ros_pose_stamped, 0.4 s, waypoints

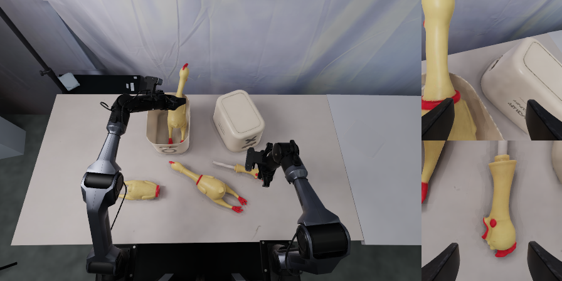R 313 -246 131, 5 9 -99, 98 -20 3, 61. L 576 83 220, 45 -72 -54, -53 -70 49, 65. Camera 76 -26 974, 39 -3 -92, -2 -100 2
right_pose: {position: {x: 0.3126, y: -0.2460, z: 0.1305}, orientation: {x: -0.775, y: -0.630, z: -0.047, w: 0.020}}
right_gripper: {position: 0.0610}
left_pose: {position: {x: 0.5764, y: 0.0831, z: 0.2200}, orientation: {x: 0.859, y: -0.171, z: 0.331, w: 0.351}}
left_gripper: {position: 0.0654}

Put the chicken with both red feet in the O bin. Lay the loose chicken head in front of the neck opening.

right_gripper: {position: 0.0598}
left_pose: {position: {x: 0.4661, y: 0.0407, z: 0.1929}, orientation: {x: 0.833, y: -0.465, z: 0.247, w: 0.172}}
left_gripper: {position: 0.0658}
